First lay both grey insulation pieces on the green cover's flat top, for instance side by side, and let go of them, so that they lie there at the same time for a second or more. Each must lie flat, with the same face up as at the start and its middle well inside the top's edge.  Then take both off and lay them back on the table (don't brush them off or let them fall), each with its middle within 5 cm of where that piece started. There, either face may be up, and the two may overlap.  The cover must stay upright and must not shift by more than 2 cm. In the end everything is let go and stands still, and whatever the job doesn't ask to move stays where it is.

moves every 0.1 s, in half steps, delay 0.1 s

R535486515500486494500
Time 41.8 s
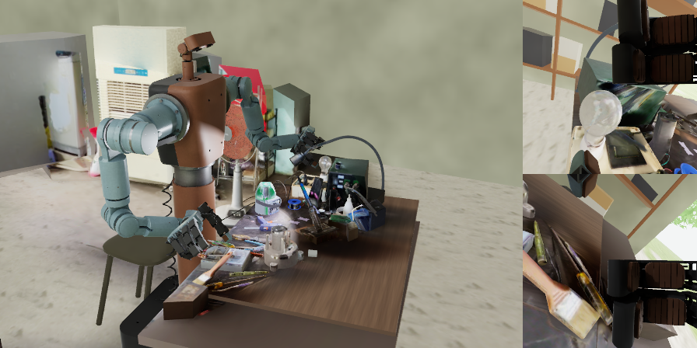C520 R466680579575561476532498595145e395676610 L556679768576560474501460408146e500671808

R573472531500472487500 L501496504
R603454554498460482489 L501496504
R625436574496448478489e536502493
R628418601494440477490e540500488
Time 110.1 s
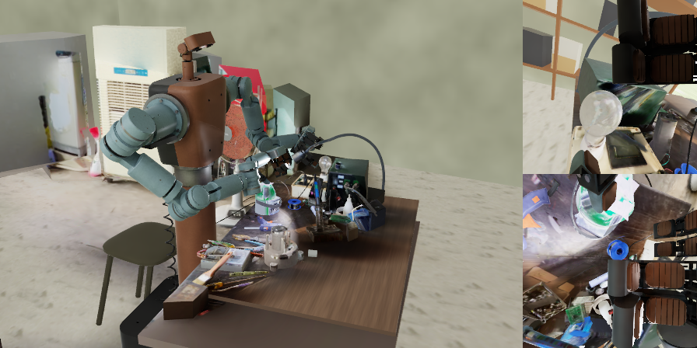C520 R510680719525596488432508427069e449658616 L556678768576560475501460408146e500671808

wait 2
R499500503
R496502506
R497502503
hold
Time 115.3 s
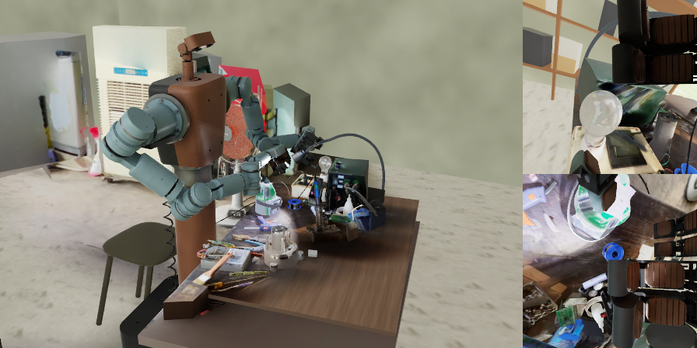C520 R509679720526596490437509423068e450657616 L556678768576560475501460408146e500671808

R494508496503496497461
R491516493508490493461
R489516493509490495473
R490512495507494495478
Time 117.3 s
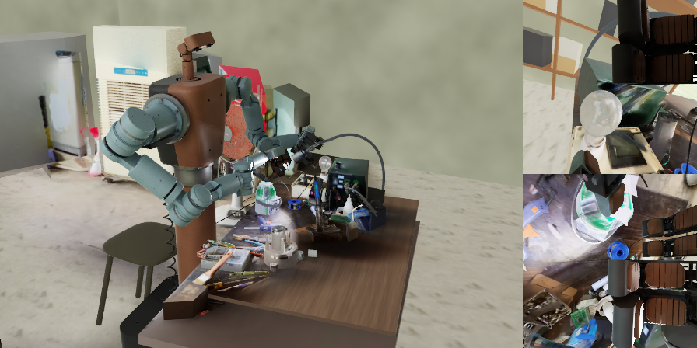C520 R510679719524596488428509432049e451656612 L556678768576560475501460408146e500671808

R500500500500500500513
hold
hold
hold
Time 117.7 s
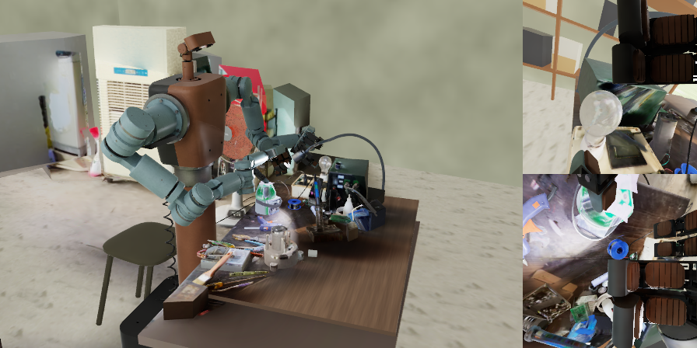C520 R510679719524596487428509431069e452655612 L556678768576560475501460408146e500671808

R501504504500504500500
R504508505500506500500
R501506504
hold
hold
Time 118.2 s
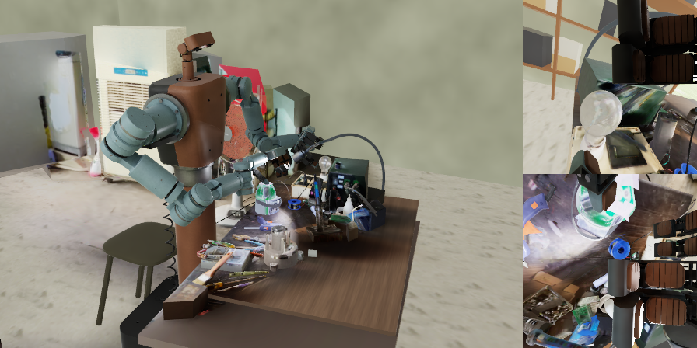C520 R510680719524596486426509433069e452656612 L556678768576560475501460408146e500671808

hold
hold
R499500503
R498500505
R498500505
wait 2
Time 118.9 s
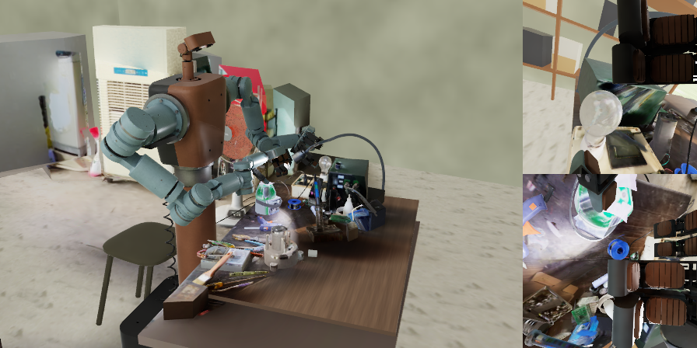C520 R510680720524596487426509433069e452656613 L556678768576560475501460408146e500671808

hold
R502502499
R502506499
R499510498
R499512498
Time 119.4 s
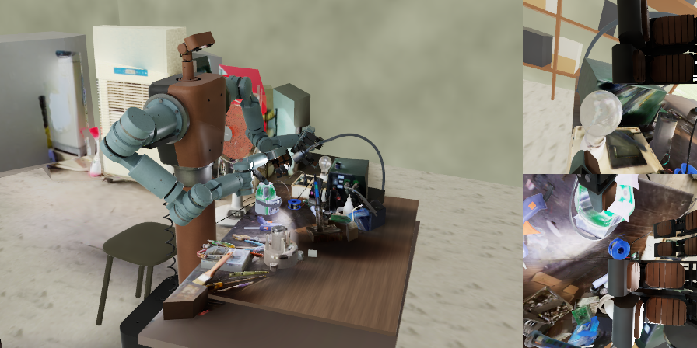C520 R510681720524596486426509433069e451656613 L556678768576560475501460408146e500671808

R499510498
R499506496
R499504496502500499496
R496502495505498496500
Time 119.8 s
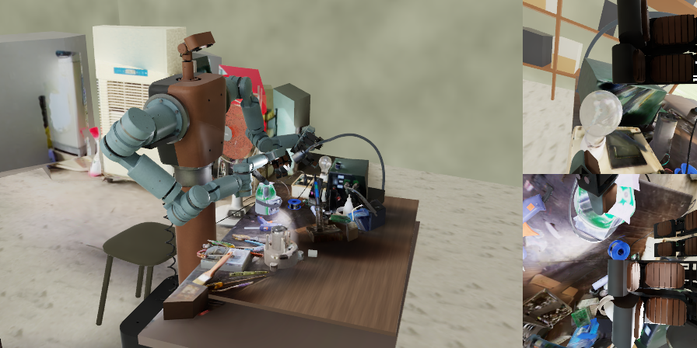C520 R510682720524596487426510433067e448658614 L556678768576560475501460408146e500671808

R496502495507496495493
R496504495506496498494
R494504496506498498492
R496502495508498497495
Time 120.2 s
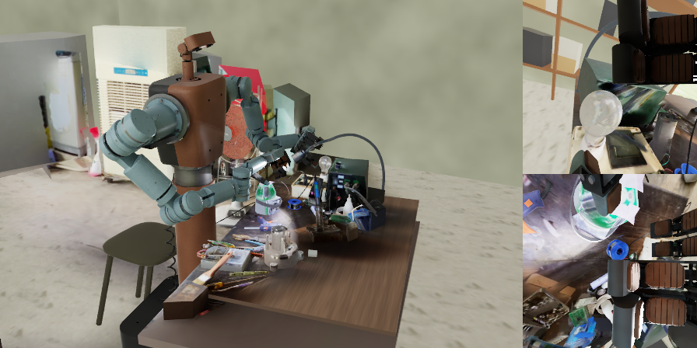C520 R509682719528596492429515432057e443663616 L556678768576560475501460408146e500671808

R497504497506496500493
R497504497504496499495
R497504497503498497493
R497504499504498499494
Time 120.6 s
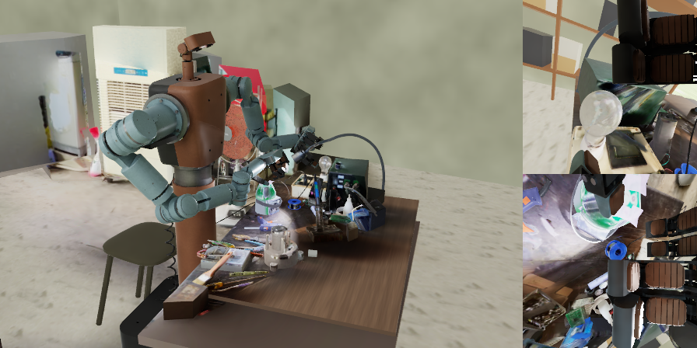C520 R508682718531595496431519430046e439665617 L556678768576560475501460408146e500671808

hold
hold
hold
hold
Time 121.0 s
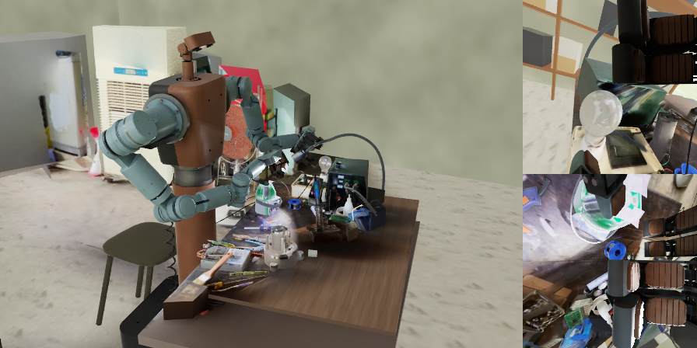C520 R508683718531595498432521430041e437666618 L556678768576560475501460408146e500671808

R499500498501498497500
R497500497505498496500
hold
hold
hold
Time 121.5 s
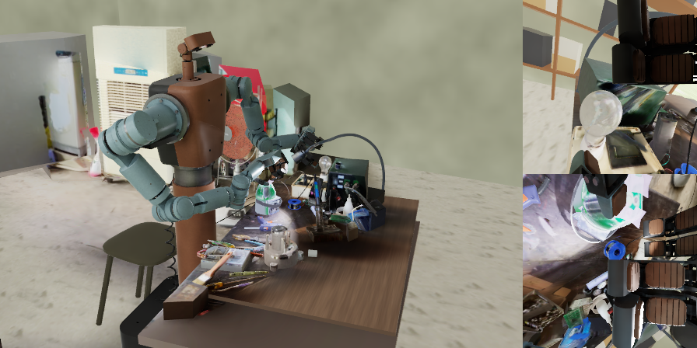C520 R508683718533595500432523430041e436667618 L556678768576560475501460408146e500671808

hold
R499502498496498501495
R499504496493498505495
R501504496496496499491
R499506496499492498492
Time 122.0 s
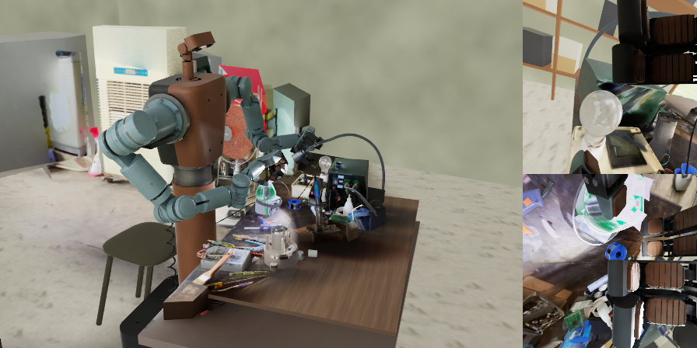C520 R507683717531595498433520429035e438666617 L556678768576560475501460408146e500671808

R498504501502492499493
R501502504501494497495
hold
hold
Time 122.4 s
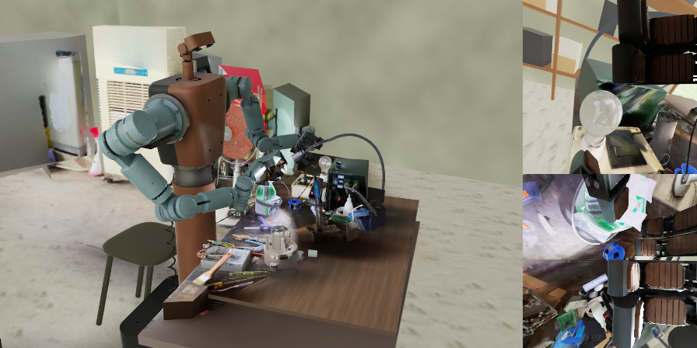C520 R507684718533594501437523425027e438666618 L556678768576560475501460408146e500671808

hold
hold
hold
hold
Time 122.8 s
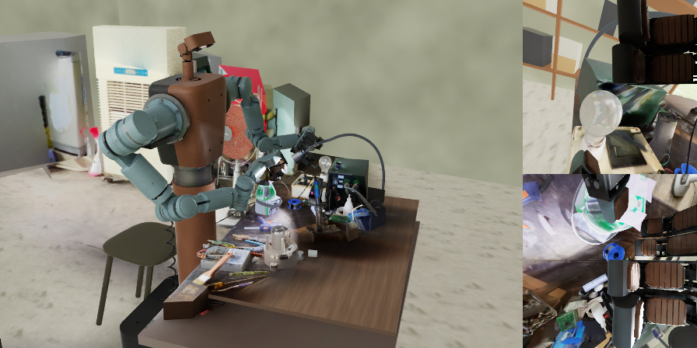C520 R507684718533594501437522425026e438666618 L556678768576560475501460408146e500671808

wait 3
R501502502500500500491
R501502504500500500491
R501502502
hold
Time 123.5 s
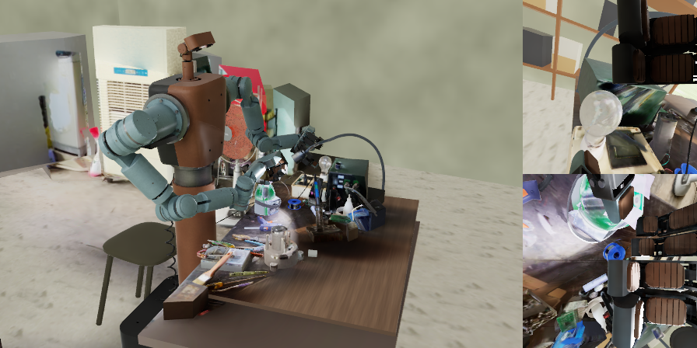C520 R508684718533595500437522425015e439666618 L556678768576560475501460408146e500671808

hold
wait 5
R504500505502498499505
R505498509504498499505
R505496509504504501510
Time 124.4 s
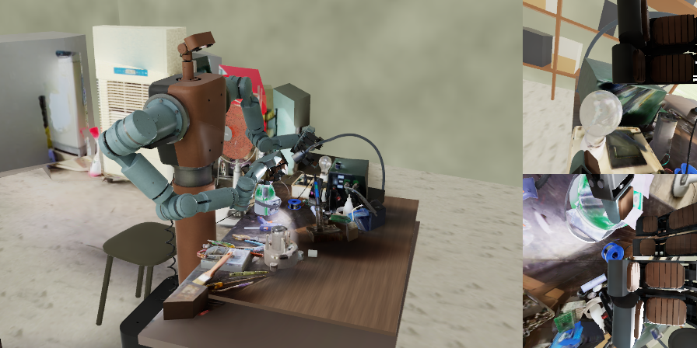C520 R508684719533594502438523425017e438666619 L556678768576560475501460408146e500671808

R506496511505508502509
R506496511502510506511
R506498511501512508508
R505498509502510506507
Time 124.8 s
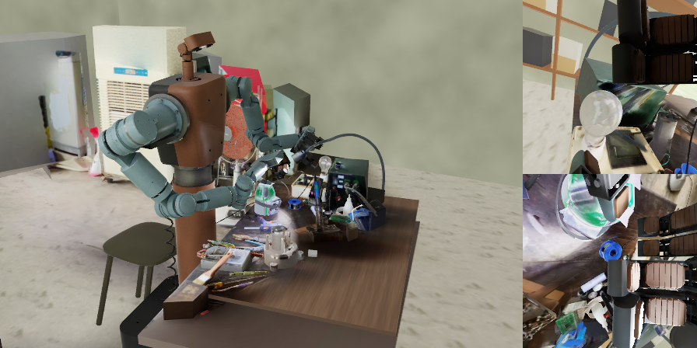C520 R510683720531595502432523430028e437666622 L556678768576560475501460408146e500671808

R505498507502508506506
R501490504
R499484503501500504500
R499482496490500512523
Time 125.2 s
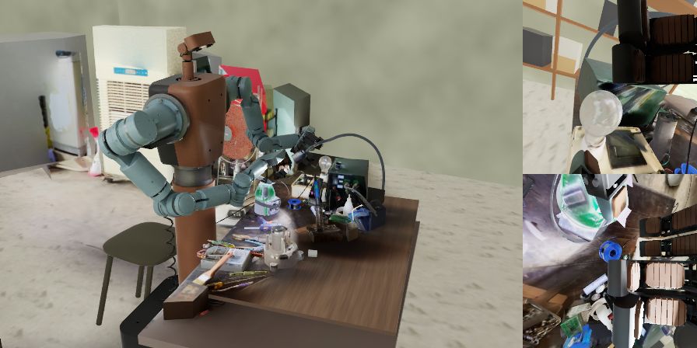C520 R510683722527596501428521434033e438665623 L556678768576560475501460408146e500671808

R501482491478502521522
R506488487483502506523
R507492485494500494516e525478474
R500500494500500500506
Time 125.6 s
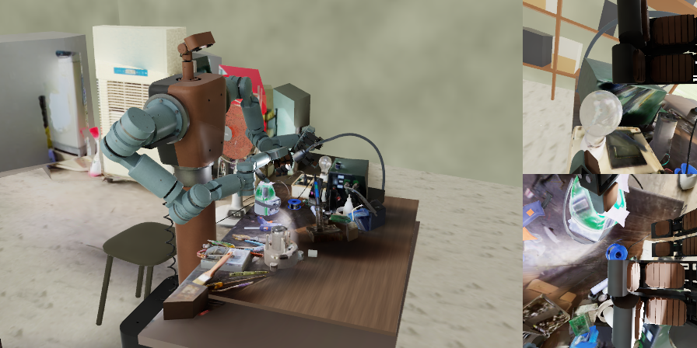C520 R510680720517598491426507433066e450657614 L556678768576560475501460408146e500671808

R497506499
R498504501
hold
hold
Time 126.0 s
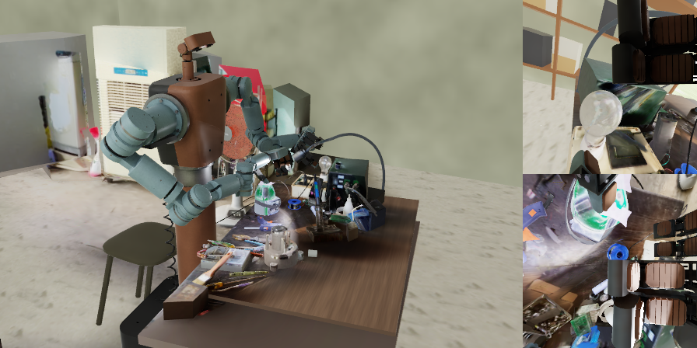C520 R510680720517598492426507433068e450657613 L556678768576560475501460408146e500671808

hold
R507502502499506498500
R513504506500512494500
R506508504501508496500
R499512503
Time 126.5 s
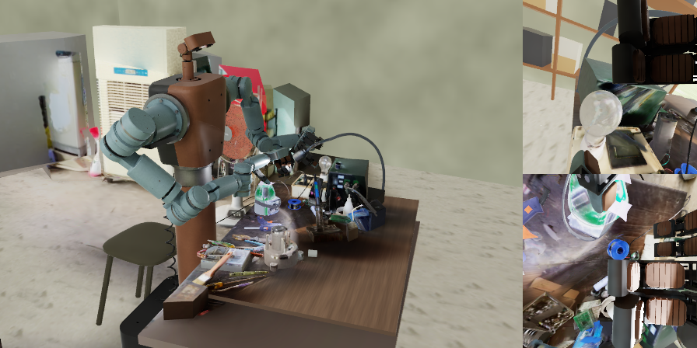C520 R512681720519598490423509437068e449658615 L556678768576560475501460408146e500671808

R498510501
R497506499
R495502498501496502500
R492500496
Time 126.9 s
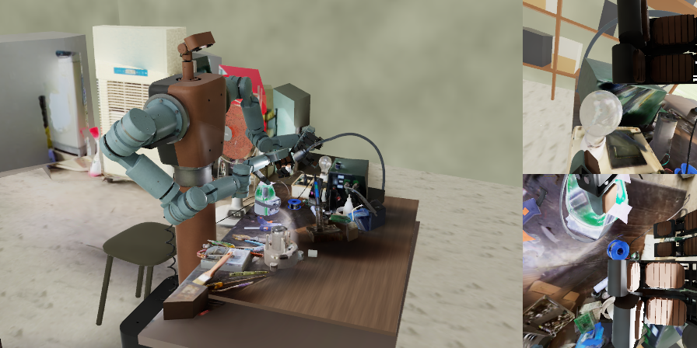C520 R511682720519598491423509437067e447660616 L556678768576560475501460408146e500671808

R494502496500496500500
R492502496
R497492497
R499484498
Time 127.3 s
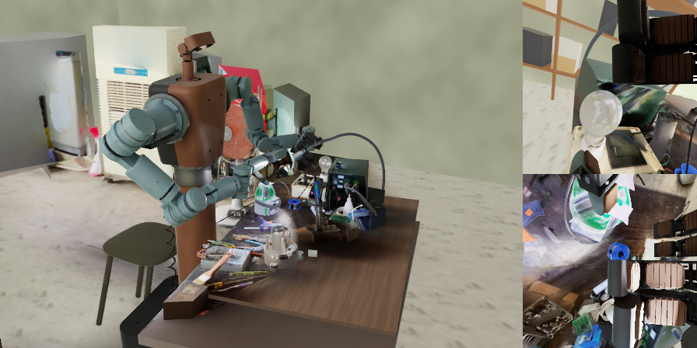C520 R510682720519598492425509435067e447660614 L556678768576560475501460408146e500671808

R499486496498500501500
R498492494496502501500
R501498496
R499504498
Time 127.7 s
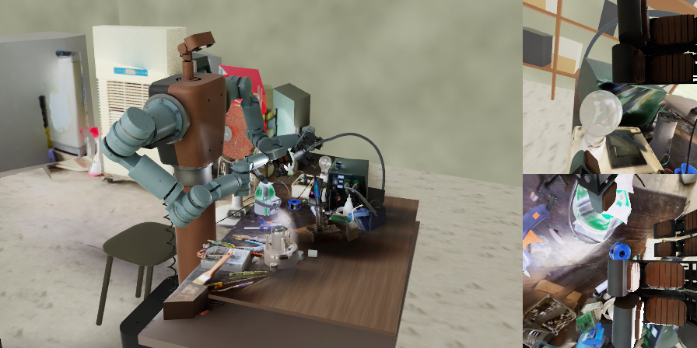C520 R510680719517598490424507436068e451656611 L556678768576560475501460408146e500671808

hold
hold
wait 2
R501502502
R503504501
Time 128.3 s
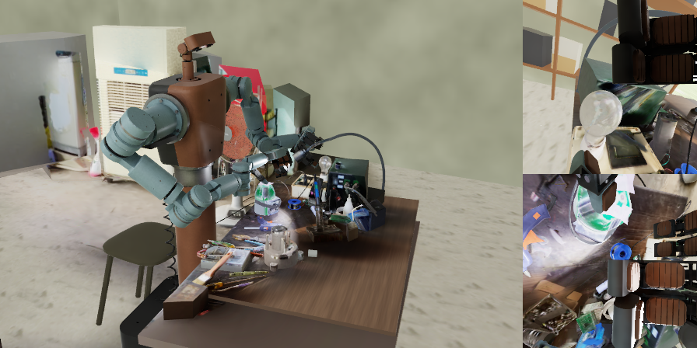C520 R509680719518598490424507436068e451657611 L556678768576560475501460408146e500671808

R502508499
R500514500
R500510500
R499506498
